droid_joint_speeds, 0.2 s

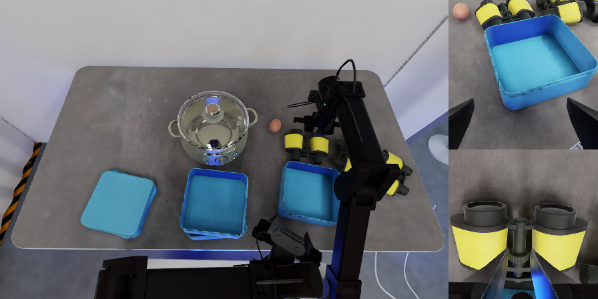R joints 1 140 138 -82 1 6, 492 -303 86, 8 0 -100, -10 -99 0, 22. L joints -85 114 84 -20 -46 -40, 158 -178 135, 73 -40 -55, -48 -88 0, 89. Camera 50 11 795, 46 0 -89, 3 -100 2

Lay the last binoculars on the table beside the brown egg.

[-0.05, -0.39, -0.23, 0.03, 0.00, -0.06, 0.35, 0.00, 0.00, 0.00, 0.00, 0.00, 0.00, 0.00]
